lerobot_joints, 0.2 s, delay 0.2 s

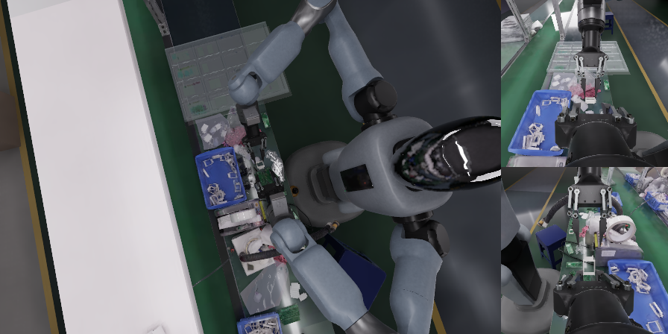R joints -133 -9 96 112 50 -14 -60, 357 -165 207, 0 70 -71, 100 1 0, 27. L joints 112 59 -79 -117 -97 14 19, 357 -112 248, 0 -71 -71, -100 0 0, 47. Camera 436 -23 1200, -4 -13 -99, -96 27 0
{"right_j1.pos": -133.5, "right_j2.pos": -8.9, "right_j3.pos": 96.5, "right_j4.pos": 112.4, "right_j5.pos": 50.2, "right_j6.pos": -13.6, "right_j7.pos": -60.4, "right_grip.pos": 26, "left_j1.pos": 111.6, "left_j2.pos": 59.2, "left_j3.pos": -79.2, "left_j4.pos": -116.7, "left_j5.pos": -97.4, "left_j6.pos": 13.7, "left_j7.pos": 19.0, "left_grip.pos": 45}

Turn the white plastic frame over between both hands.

{"right_j1.pos": -133.5, "right_j2.pos": -8.8, "right_j3.pos": 96.6, "right_j4.pos": 112.6, "right_j5.pos": 50.5, "right_j6.pos": -13.7, "right_j7.pos": -60.4, "right_grip.pos": 21, "left_j1.pos": 113.2, "left_j2.pos": 59.9, "left_j3.pos": -79.9, "left_j4.pos": -116.1, "left_j5.pos": -97.3, "left_j6.pos": 13.7, "left_j7.pos": 17.9, "left_grip.pos": 44}
